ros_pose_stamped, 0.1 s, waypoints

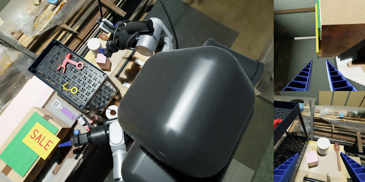R 438 -217 258, 81 13 -57, 16 -99 0, 103. L 365 309 139, 74 67 -4, -7 2 -100, 34. Camera 113 25 950, 10 -16 -98, -86 -51 0
right_pose: {position: {x: 0.4383, y: -0.2171, z: 0.2584}, orientation: {x: -0.884, y: -0.074, z: -0.460, w: 0.038}}
right_gripper: {position: 0.1034}
left_pose: {position: {x: 0.3645, y: 0.3086, z: 0.1386}, orientation: {x: -0.651, y: 0.312, z: -0.261, w: 0.641}}
left_gripper: {position: 0.0341}

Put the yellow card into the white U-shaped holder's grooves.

left_pose: {position: {x: 0.3860, y: 0.3286, z: 0.1393}, orientation: {x: -0.649, y: 0.309, z: -0.259, w: 0.645}}
left_gripper: {position: 0.0338}
